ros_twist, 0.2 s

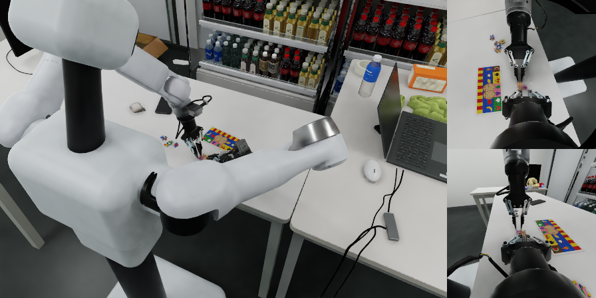R 471 5 9, 21 84 -49, 97 -24 0, 10. L 462 45 13, -6 -25 -97, -97 23 0, 17. Camera -308 -466 978, 62 32 -71, 46 -89 0

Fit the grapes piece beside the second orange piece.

right_twist: {linear: {x: 0.000, y: 0.000, z: 0.000}, angular: {x: 0.00, y: 0.00, z: 0.00}}
right_gripper: {position: 0.010}
left_twist: {linear: {x: -0.004, y: 0.005, z: 0.000}, angular: {x: -0.01, y: -0.01, z: -0.01}}
left_gripper: {position: 0.015}
